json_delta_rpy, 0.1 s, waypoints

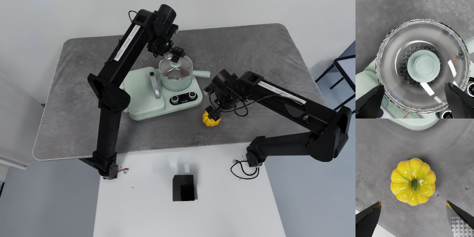R 188 -165 121, 21 15 -97, 59 -81 0, 71. L 410 21 217, 32 -23 -92, -56 -83 0, 68. Camera -195 21 816, 46 -2 -89, -8 -100 -2

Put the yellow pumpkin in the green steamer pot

{"right": {"position": {"x": -0.1, "y": 0.0, "z": -0.1}, "grip": 0.77}, "left": {"position": {"x": -0.1, "y": -0.4, "z": -0.3}, "rotation": {"roll": 0.0, "pitch": -0.3, "yaw": 0.1}, "grip": 0.75}}
